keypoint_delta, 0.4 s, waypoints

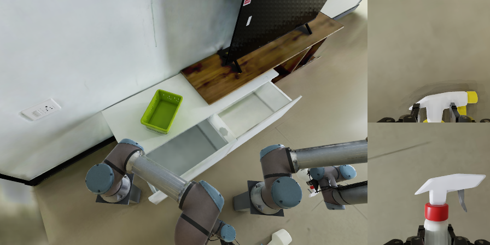R 881 1244 219, 0 100 0, -95 0 -31, 29. L 246 1366 -65, 0 100 0, -99 0 -14, 40. Camera 1411, 2 88 47, 100 -2 0

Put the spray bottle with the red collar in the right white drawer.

R500500500472500491528500509 L498484501496501499505501500
